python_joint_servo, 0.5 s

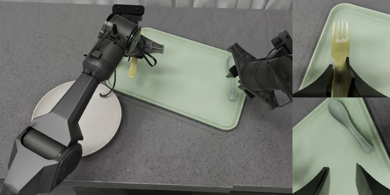R joints 13 94 -83 1 47 62, 433 -185 118, 57 14 -81, -59 -61 -53, 32. L joints -27 136 -144 12 65 -20, 560 63 75, 61 -7 -79, -13 -99 -1, 14. Camera 12 15 638, 57 2 -82, 4 -100 0
right.servo_j([0.225, 1.641, -1.456, 0.023, 0.822, 1.086])
right.gripper.move(0.032)
left.servo_j([-0.465, 2.380, -2.510, 0.212, 1.140, -0.348])
left.gripper.move(0.014)

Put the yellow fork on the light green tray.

left.servo_j([-0.446, 2.503, -2.632, 0.165, 1.217, -0.319])
left.gripper.move(0.010)
